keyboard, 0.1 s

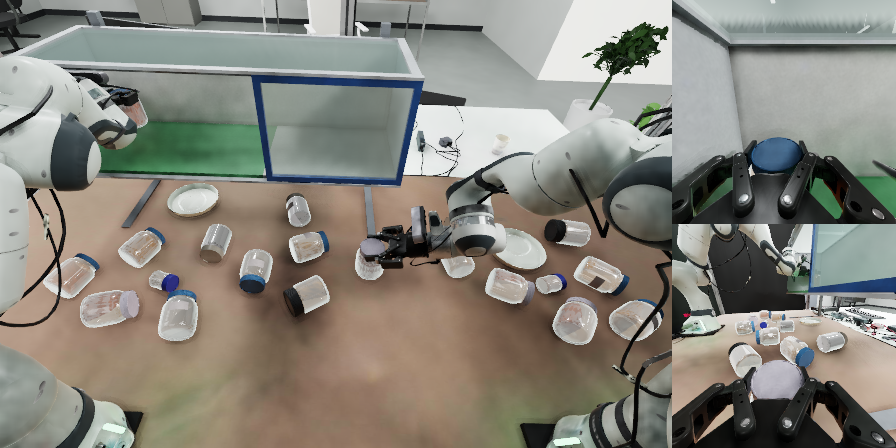R 115 693 600, -94 32 15, 16 -1 99, 72. L -673 444 1026, 2 14 99, 100 -1 -2, 70. Camera 822, 2 71 71, 100 -3 0

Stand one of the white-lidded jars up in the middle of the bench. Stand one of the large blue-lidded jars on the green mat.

R> x11 L> x13
